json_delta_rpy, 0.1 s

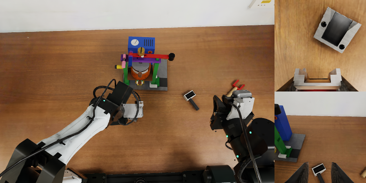R 246 -240 265, 93 3 -37, 3 -100 0, 27. L 274 88 54, 25 -10 -96, -97 -6 -24, 44. Camera 70 30 787, 37 -2 -93, -3 -100 1

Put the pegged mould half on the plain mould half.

{"left": {"position": {"x": -1.5, "y": -5.2, "z": 0.3}, "rotation": {"roll": 3.4, "pitch": 1.0, "yaw": -1.7}, "grip": 0.00}}
